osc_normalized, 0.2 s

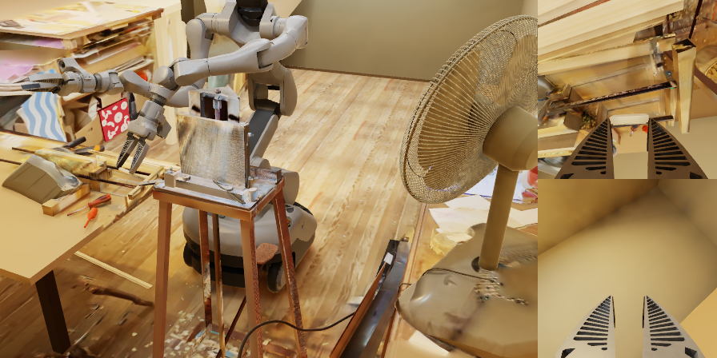R 746 -454 327, 96 -20 21, -2 -78 -62, 48. L 718 -109 70, 63 -16 -76, 25 97 0, 60. Base. Camera 1926 997 825, -81 -38 -46, -43 90 0

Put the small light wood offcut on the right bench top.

[0.000, 0.000, 0.000, 0.000, 0.000, 0.000, 0.18, 0.072, 0.003, -0.248, 0.002, -0.005, 0.000, 0.01, 0.000, 0.000, 0.000]
